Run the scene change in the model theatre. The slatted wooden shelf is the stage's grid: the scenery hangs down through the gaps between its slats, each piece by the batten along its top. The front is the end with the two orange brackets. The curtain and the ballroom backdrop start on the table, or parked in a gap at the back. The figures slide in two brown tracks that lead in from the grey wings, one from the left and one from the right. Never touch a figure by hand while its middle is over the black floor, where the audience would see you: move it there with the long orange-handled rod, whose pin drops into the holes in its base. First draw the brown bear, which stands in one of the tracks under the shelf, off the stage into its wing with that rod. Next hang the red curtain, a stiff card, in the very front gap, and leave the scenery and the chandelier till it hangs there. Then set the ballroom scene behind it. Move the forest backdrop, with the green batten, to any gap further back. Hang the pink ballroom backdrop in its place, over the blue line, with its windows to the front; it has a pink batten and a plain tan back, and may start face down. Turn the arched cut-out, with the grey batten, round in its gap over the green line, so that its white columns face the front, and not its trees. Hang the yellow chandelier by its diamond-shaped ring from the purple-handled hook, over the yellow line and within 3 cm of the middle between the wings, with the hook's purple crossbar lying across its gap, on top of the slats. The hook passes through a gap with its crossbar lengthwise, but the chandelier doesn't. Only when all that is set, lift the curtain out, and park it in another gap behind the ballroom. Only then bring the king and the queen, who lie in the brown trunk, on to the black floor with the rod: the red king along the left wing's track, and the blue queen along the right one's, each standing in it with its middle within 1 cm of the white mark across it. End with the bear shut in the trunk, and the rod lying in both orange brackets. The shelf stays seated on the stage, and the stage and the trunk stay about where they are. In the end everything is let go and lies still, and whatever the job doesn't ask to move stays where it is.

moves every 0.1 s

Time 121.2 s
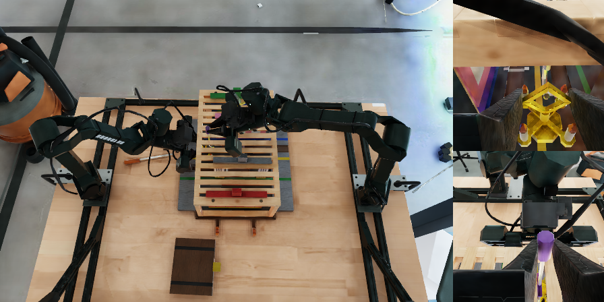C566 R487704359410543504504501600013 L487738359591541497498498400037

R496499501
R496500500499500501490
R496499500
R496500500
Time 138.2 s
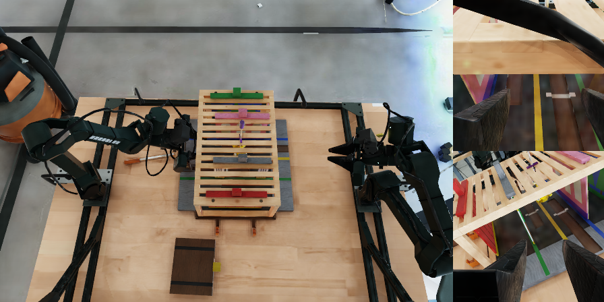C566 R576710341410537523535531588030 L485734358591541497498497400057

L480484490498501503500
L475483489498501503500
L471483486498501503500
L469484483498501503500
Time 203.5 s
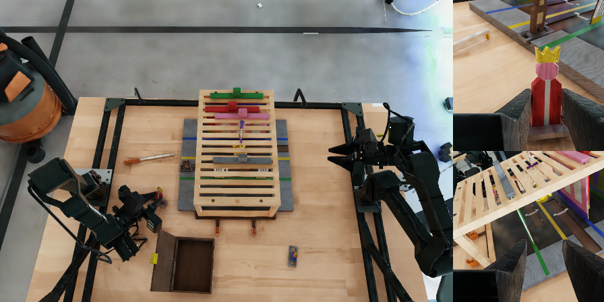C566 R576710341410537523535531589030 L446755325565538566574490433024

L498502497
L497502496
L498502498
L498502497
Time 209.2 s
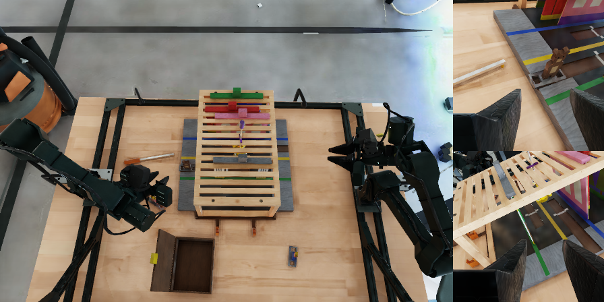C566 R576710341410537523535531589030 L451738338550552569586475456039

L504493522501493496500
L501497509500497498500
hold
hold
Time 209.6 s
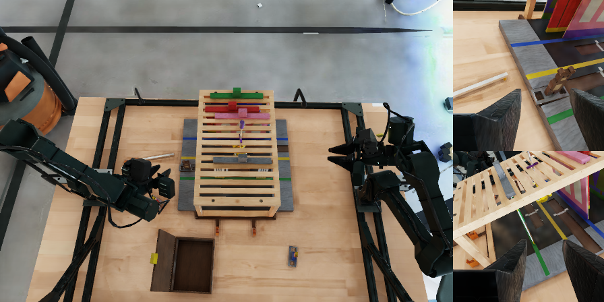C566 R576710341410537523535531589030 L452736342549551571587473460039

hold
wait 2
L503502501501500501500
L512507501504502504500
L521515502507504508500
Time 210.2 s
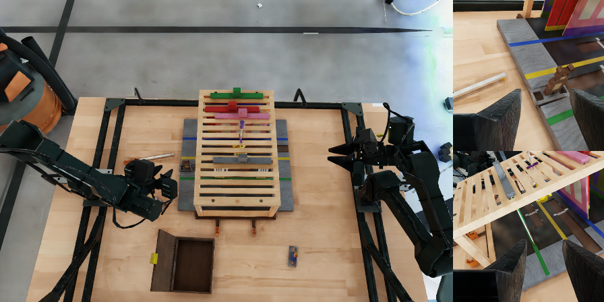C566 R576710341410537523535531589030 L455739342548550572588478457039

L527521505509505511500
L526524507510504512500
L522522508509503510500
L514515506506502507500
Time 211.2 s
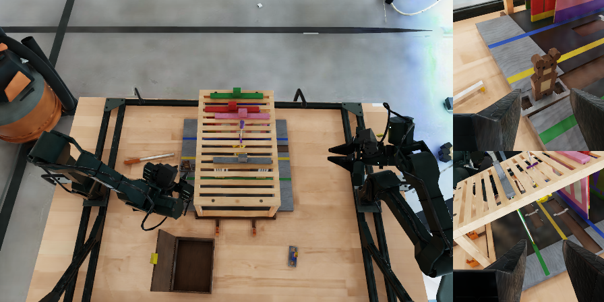C566 R576710341410537523535531589030 L465749345544548575587498450039

L504504506
L504506508
L504505507500499500500
L503504507
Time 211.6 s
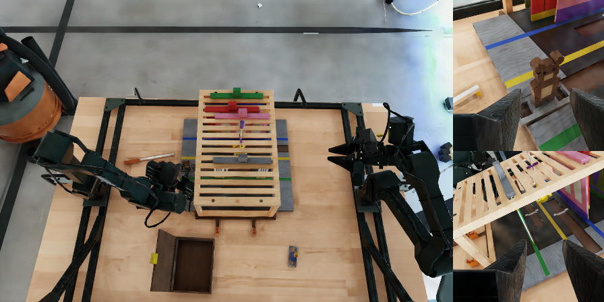C566 R576710341410537523535531589030 L466750348544548576587498451039

L502503505
L502503504
L502504504
L502504505
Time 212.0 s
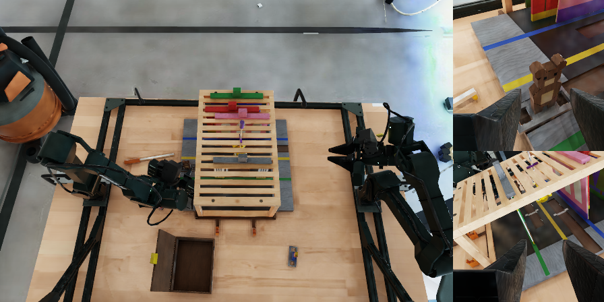C566 R576710341410537523535531589030 L468752350544548576587498451039

L501503504
L502502504
L501502503
L500502502500500500494
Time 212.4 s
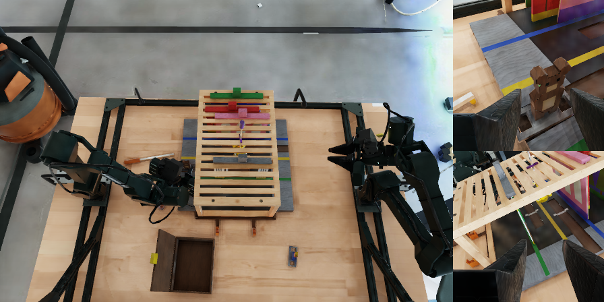C566 R576710341410537523535531589030 L468752351544549576587498451038

L500501500500500500494
L500500500500500500489
L500500500500500500489
L501500500500500500489
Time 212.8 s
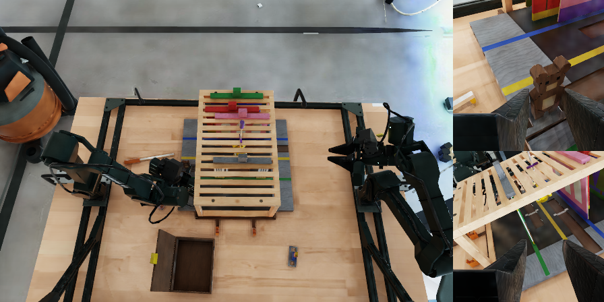C566 R576710341410537523535531589030 L468753351544549576587498451026

L500500500500500500489
L500500500500500500494
L500501500500500500494
L499494500500500500494
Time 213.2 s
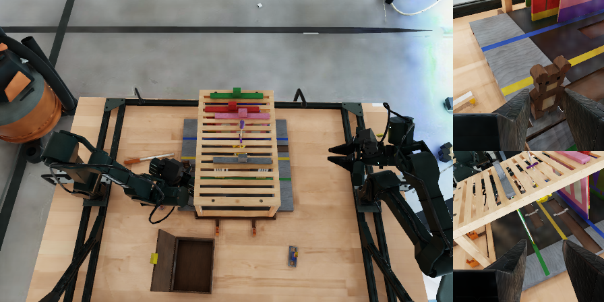C566 R576710341410537523535531589030 L468752351544549576587498451026

L500488500500500500504
L500490500
L501495500
hold
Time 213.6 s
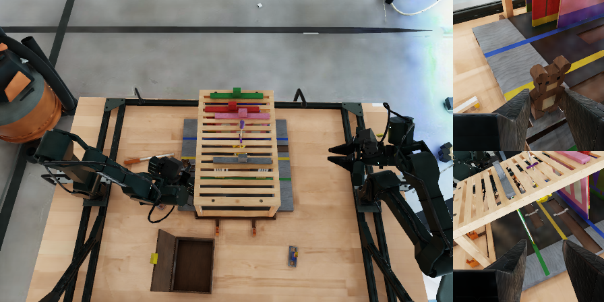C566 R576710341410537523535531589030 L468750351543549576587498451026

hold
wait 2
L500498498500501501500
L499495492499506505500
L497491483497512509500
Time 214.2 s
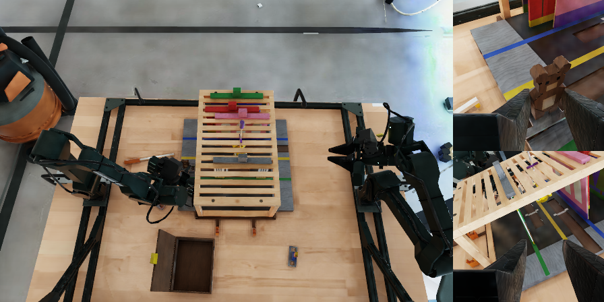C566 R576710341410537523535531589030 L468748349545551573585501447026

L493487476495517512500
L488486474495519513500
L484487474496520514500
L483488476496519513500
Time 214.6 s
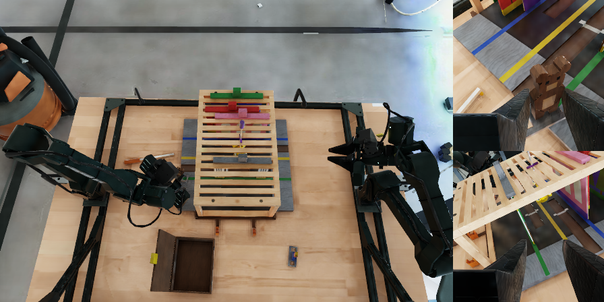C566 R576710341410537523535531589030 L463743339551564557567511427026

L484490481497516510500
L489495488498510506500
L495498495499504502500
hold
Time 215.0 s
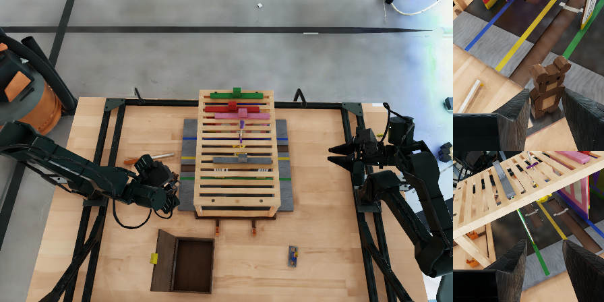C566 R576710341410537523535531589030 L459741335553570549557514419026

hold
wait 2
L506497490496502499500
L520485464487508496500
L532470433476515494500
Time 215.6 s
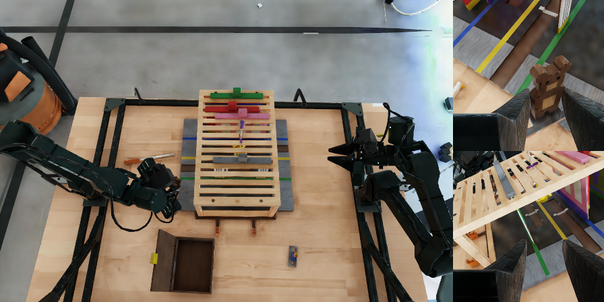C566 R576710341410537523535531589030 L464737325558573537552502414026

L532458414470518494500
L522457417471518496500
L510468441480513498500
L503486475492506499500
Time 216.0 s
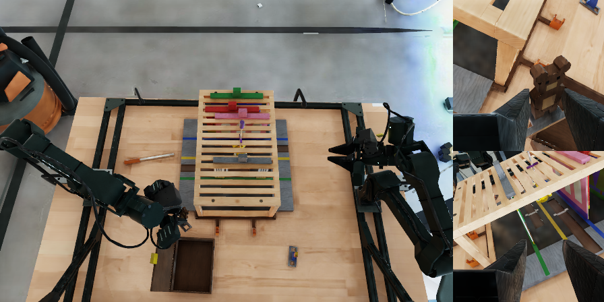C566 R576710341410537523535531589030 L471723298565576499533470411026

L501497495
hold
hold
hold
L500502498500501502500
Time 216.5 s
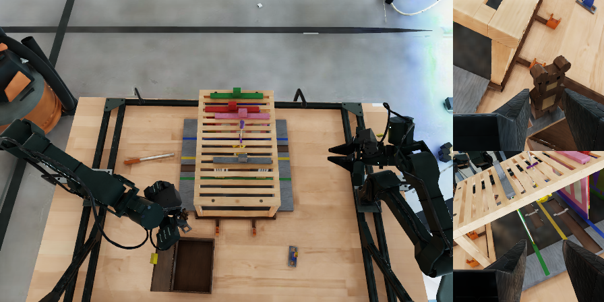C566 R576710341410537523535531589030 L472723297565576498533470410026

L502505492499502506500
L504509484497505511500
L505513477495508516500
L505517472494509520500
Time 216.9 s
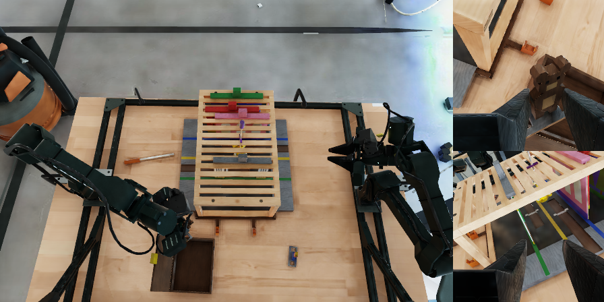C566 R576710341410537523535531589030 L473728290550586491532472409026

L505519467492510524500
L504521466490509526500
L502522465488509527500
L500522466488507528500
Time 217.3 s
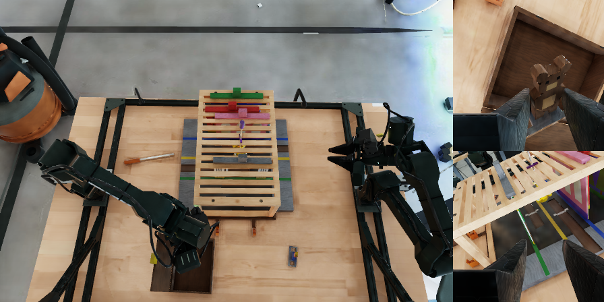C566 R576710341410537523535531589030 L473737277514596475532471410026

L500519468487505527500
L500517472487503525500
L501515475487502522500
L501511480489501519500
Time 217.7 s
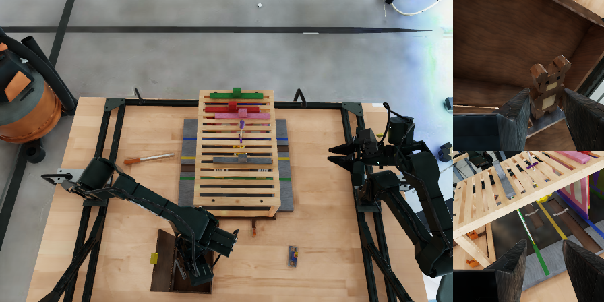C566 R576710341410537523535531589030 L473743267484591461539469413026

L501508486492500514500
L501504492495500508500
L501501496498500503500
hold
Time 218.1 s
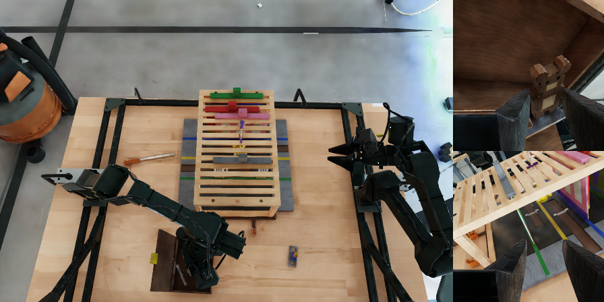C566 R576710341410537523535531589030 L473745263472584454543468416026

hold
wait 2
L500505500
L500509500
L500510500
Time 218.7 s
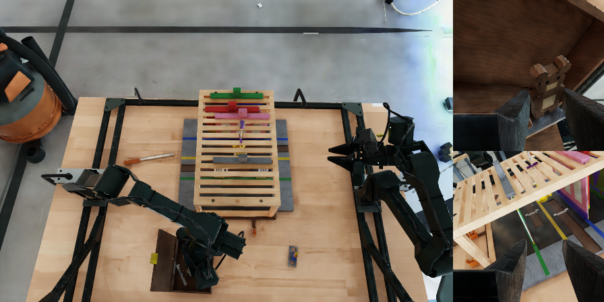C566 R576710341410537523535531589030 L473748263472584454543468416026

L501509500
L500509500
L500509500
L500507500
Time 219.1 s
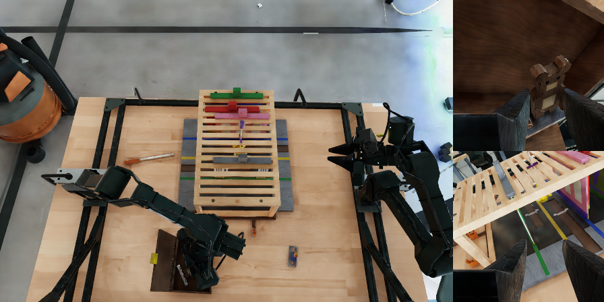C566 R576710341410537523535531589030 L473751263472584454543468416026

L500506500
L500506500
L500505500
L500504500
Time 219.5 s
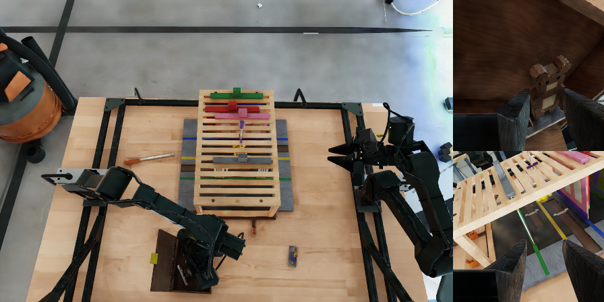C566 R576710341410537523535531589030 L473753263472584454543468416026

L500506500
L500505500
L500505500
L500505500
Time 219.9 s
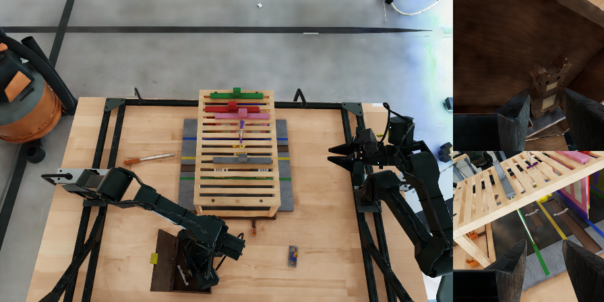C566 R576710341410537523535531589030 L473755263472584454543468416026

L500505500
L499505500
L499504500
L500505500
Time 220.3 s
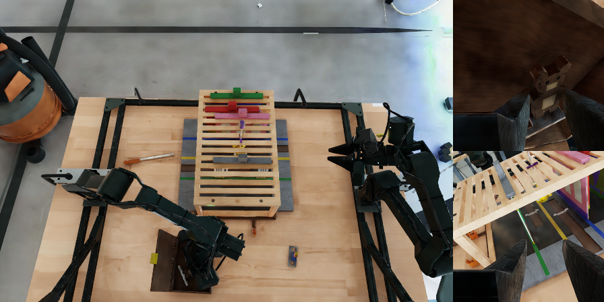C566 R576710341410537523535531589030 L473757263472584454543468416026

L500504501
L500502501500500500516
L499501501500500500515
L500501500500500500511
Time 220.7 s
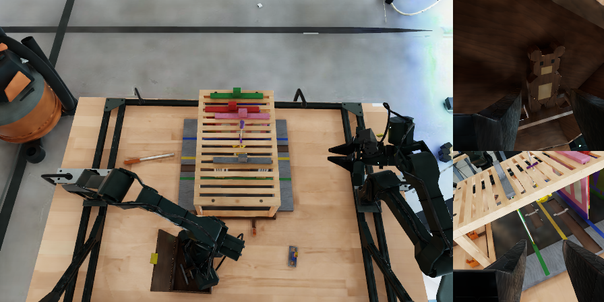C566 R576710341410537523535531589030 L473758263472584454543468416039

hold
hold
hold
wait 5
L499494502
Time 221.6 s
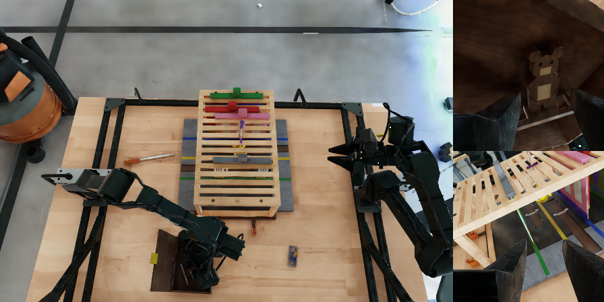C566 R576710341410537523535531589030 L473757263472584454543468416040

L497488503
L497485505
L499490504
L499490504
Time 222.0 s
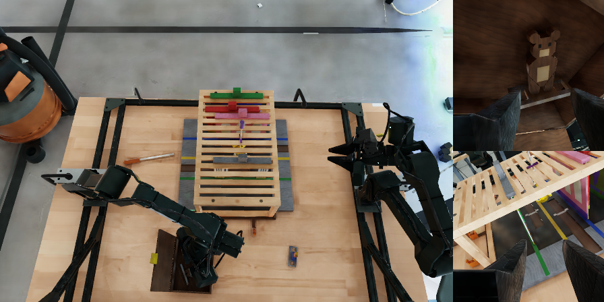C566 R576710341410537523535531589030 L472753264472584454543468416040

L498488504
L498485505
L498489503
L499495501
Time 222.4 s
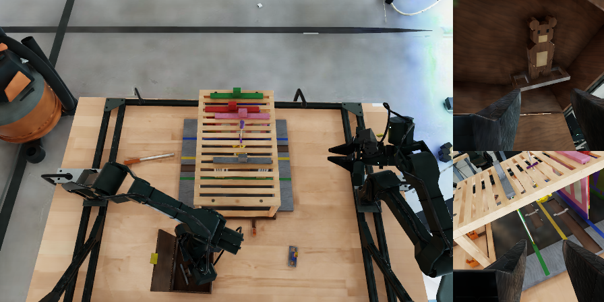C566 R576710341410537523535531589030 L471748266472584454543468416040

hold
hold
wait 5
L498497500502501498500
L495485500505503493500
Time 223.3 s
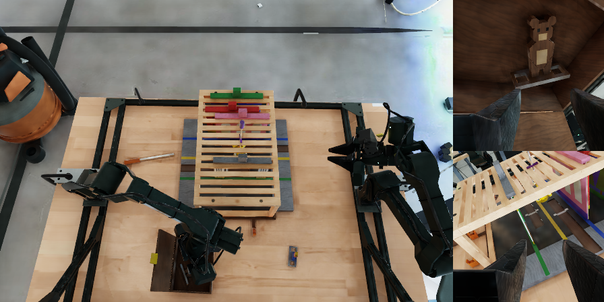C566 R576710341410537523535531589030 L471747266473585455541468415040

L491471500509505486500
L487458501513507480500
L483449505514507476500
L482444509514505474500
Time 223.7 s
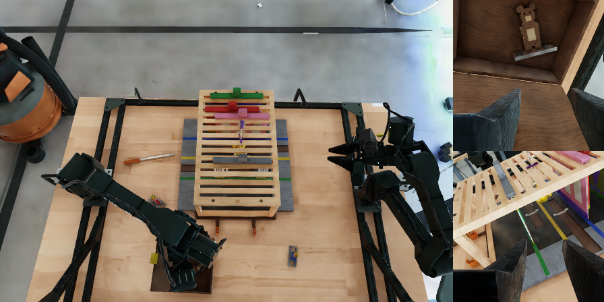C566 R576710341410537523535531589030 L466729267496596472524474406040

L482445512512503474500
L484450513509502476500
L486460512506502480500
L490476509504501488500
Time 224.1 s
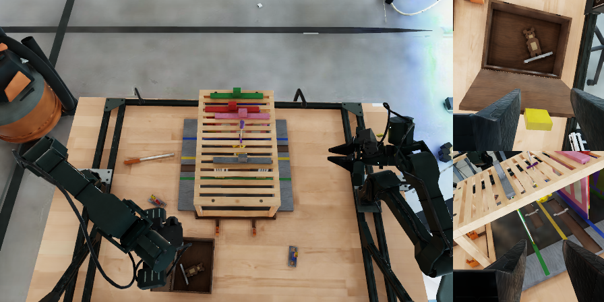C566 R576710341410537523535531589030 L460711271525595482512478403040

L496491505502500495500
L500498502
hold
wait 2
L494503498504502498500
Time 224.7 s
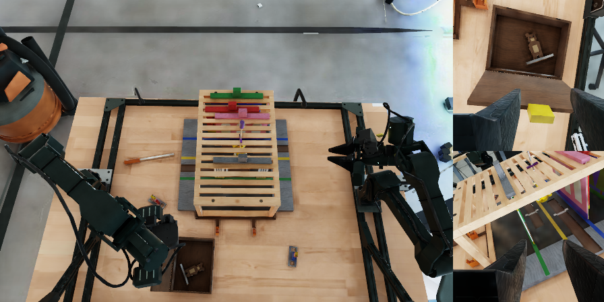C566 R576710341410537523535531589030 L460710272527595483511480403040

L482509494512507492500
L472512492518512486500
L477510495515510487500
L489504498507505493500
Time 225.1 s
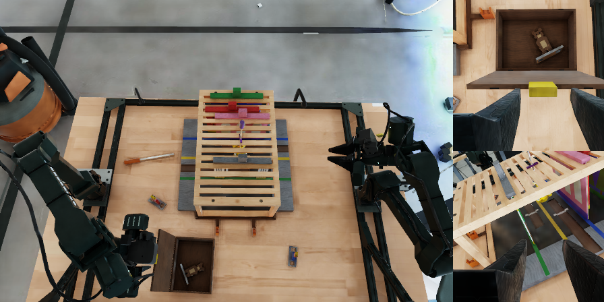C566 R576710341410537523535531589030 L451713270540591496496498400040

hold
hold
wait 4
L500503501
L500506500
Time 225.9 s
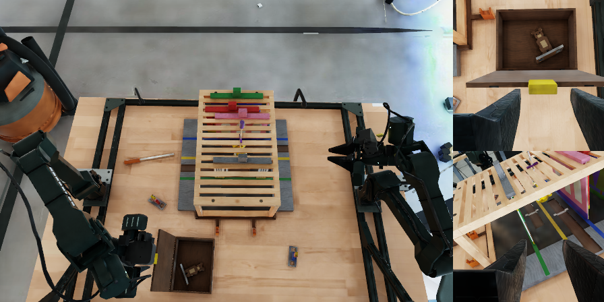C566 R576710341410537523535531589030 L451714270541591496495498400040

L501506500
L500504500
L501504500500500499500
L502504500
